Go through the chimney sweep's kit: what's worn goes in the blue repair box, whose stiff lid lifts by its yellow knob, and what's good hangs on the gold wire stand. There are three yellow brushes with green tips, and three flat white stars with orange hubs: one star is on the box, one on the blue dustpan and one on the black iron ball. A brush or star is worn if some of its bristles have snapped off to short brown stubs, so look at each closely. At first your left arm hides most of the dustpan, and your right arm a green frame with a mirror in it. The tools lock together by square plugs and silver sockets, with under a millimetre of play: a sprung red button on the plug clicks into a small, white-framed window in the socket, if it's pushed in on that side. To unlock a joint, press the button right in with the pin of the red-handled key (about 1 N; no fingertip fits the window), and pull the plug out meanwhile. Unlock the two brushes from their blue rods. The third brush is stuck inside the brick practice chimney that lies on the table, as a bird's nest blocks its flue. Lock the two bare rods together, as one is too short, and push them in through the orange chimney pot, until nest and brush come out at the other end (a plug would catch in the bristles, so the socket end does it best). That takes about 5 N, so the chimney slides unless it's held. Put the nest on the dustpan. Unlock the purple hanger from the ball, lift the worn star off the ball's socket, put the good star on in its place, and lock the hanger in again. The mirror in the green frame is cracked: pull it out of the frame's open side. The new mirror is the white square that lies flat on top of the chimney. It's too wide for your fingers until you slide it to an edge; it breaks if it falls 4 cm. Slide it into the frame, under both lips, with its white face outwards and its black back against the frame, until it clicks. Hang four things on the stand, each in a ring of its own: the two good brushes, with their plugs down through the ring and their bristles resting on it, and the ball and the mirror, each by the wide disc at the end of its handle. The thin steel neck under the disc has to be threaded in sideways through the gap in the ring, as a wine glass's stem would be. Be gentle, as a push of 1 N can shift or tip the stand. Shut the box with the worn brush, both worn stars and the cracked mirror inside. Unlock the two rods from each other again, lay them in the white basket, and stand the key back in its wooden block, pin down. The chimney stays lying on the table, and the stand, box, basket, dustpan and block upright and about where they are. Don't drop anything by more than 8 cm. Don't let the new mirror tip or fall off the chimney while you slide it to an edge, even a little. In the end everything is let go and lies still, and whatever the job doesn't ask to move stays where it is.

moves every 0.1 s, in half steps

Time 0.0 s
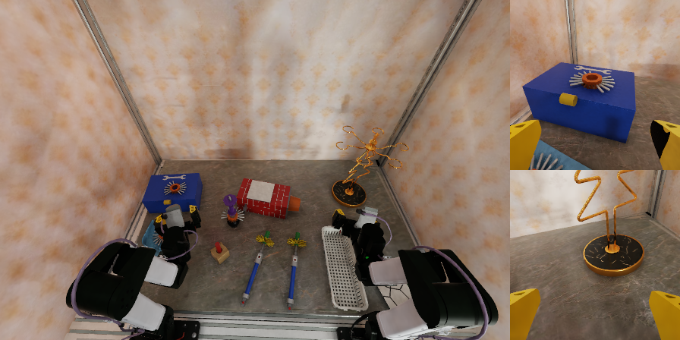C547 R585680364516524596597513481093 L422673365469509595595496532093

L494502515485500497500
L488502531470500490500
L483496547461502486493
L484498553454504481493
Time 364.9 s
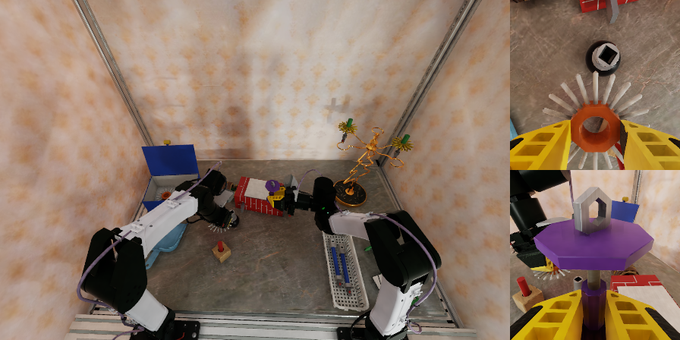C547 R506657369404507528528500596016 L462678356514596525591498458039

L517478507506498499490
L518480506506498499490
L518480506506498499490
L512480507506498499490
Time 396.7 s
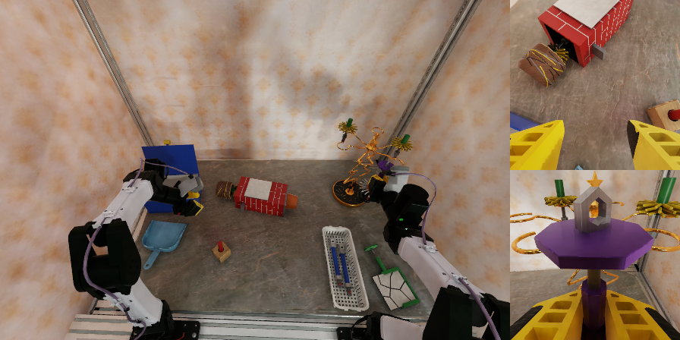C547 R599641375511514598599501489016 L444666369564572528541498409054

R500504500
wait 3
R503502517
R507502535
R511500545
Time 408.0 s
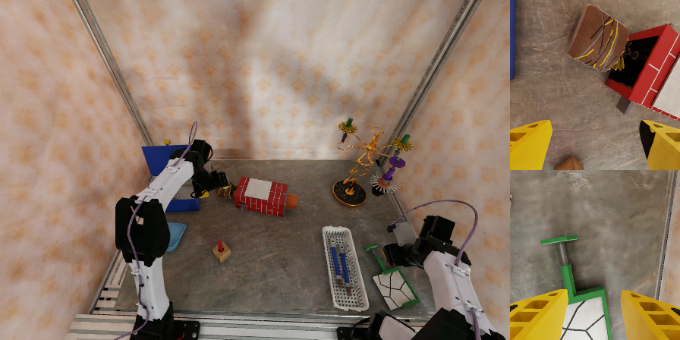C547 R611683326513591540598482509045 L456673386525593526591469526074

R485552459464492508500 L496522522492452511505
R485522467479494505500 L497522525492448511505
R485516469482496504500 L500524530493442512505
R484518471484496505500 L502526531495440511500
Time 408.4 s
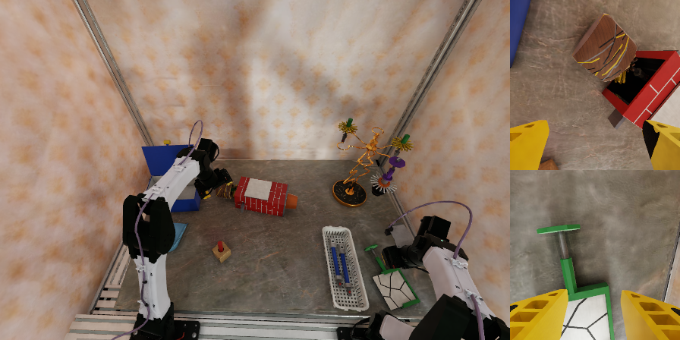C547 R612686325512593535598483511045 L458674389517595528583471547080

R484518471484496505500 L502526528496438512500
R484516474486496505500 L499524529499436512500
R487514478488498503500 L499522532502436511505
R491510486492498504500 L498522530502436511505
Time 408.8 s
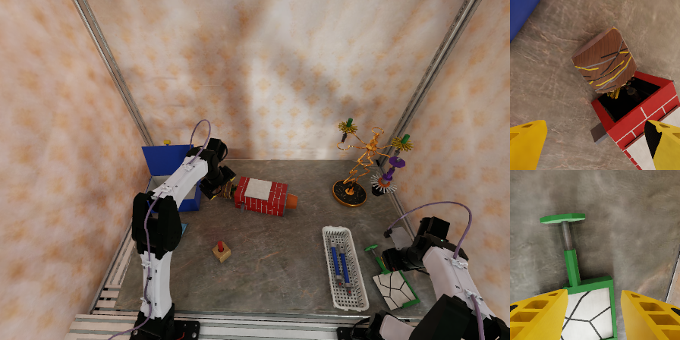C547 R611687323511594531598484513045 L461676393509595531567471568084

R494508491495500504500 L496524532505436511505
R496506495 L498524530505434511500
R497504498 L492522521505450511500
L493520520505454511500
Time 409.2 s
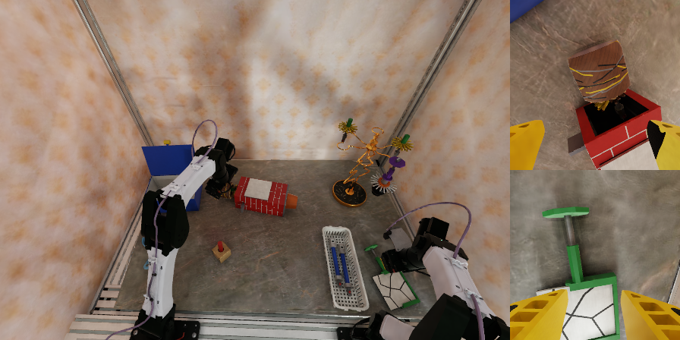C547 R610687322510595529598485514045 L463677396501594534547470583087

L490518520505458511500
L493520522507458510500
L495524521507460510505
L494524518507460510505
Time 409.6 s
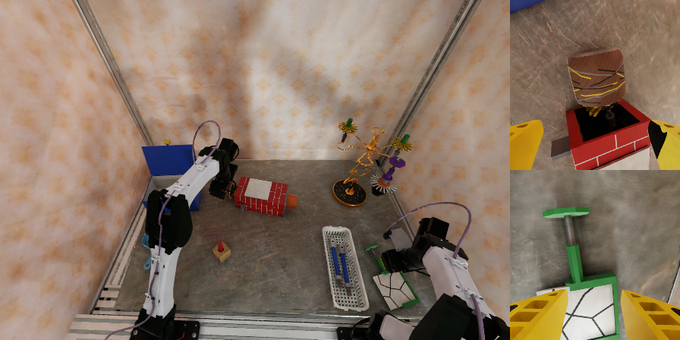C547 R610687322510595529598485514045 L463678398495593536531468589091

L496522522509458511500
L493518520507468510500
L491516513505478511500
L487514508502486511500
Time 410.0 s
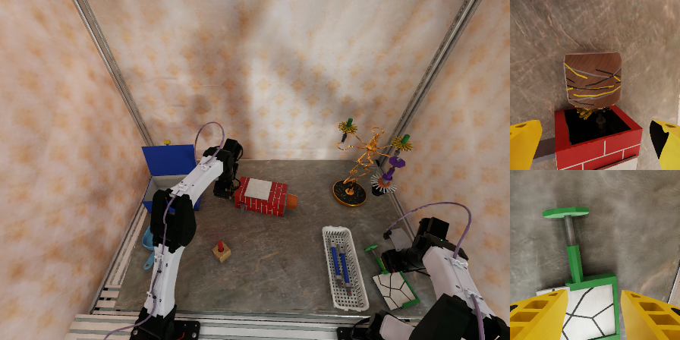C547 R610687322510595529598485514045 L464679400492592537519465592092

L487514508501490513500
L487514508501494513500
L488516506501496513500
L489516502499496512500
